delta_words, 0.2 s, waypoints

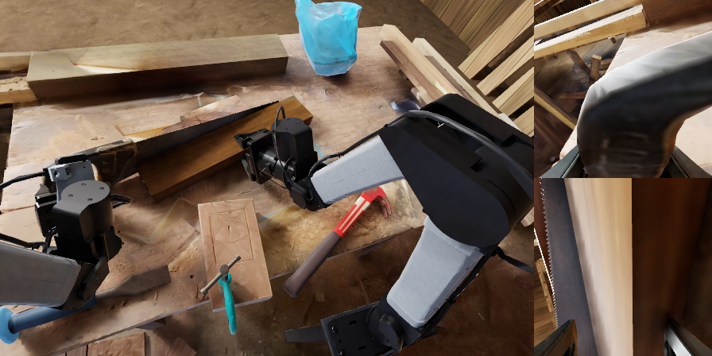R 11 521 388, -58 50 65, 28 87 -41, 54. L -327 498 248, -69 26 67, 71 40 58, 44. Camera 567, 11 85 51, 99 -13 0

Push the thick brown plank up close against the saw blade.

R left 13 up 10 away 13 tipaway 2 L down 1 tipnear 2 tipleft 1 close 44
